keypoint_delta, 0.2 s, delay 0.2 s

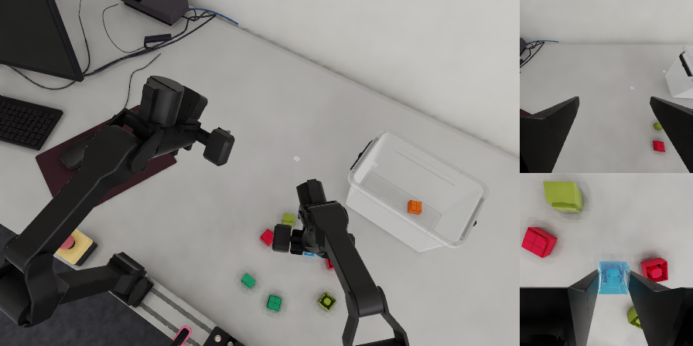R 123 876 217, -1 100 1, 99 1 -14, 27. L -106 616 417, 43 65 63, 83 -2 -55, 86. Camera 935, 0 90 44, 100 0 0

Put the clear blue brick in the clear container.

R548426508521486573493487575 L500500500
